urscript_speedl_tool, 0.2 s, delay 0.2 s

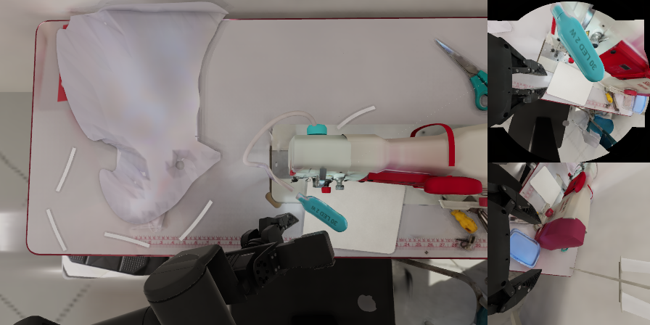R 635 646 -43, -31 59 74, 93 2 37, 108. L 76 747 -79, 44 88 16, 28 3 -96, 32. Camera 850, -3 100 7, 100 3 0

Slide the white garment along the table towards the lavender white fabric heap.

speedl(in_tool([0.000, 0.000, 0.000, 0.00, 0.00, 0.00]), a=5) # right
rq_move(0) # right
speedl(in_tool([0.033, 0.038, 0.040, -0.13, -0.08, 0.22]), a=5) # left
rq_move(179) # left
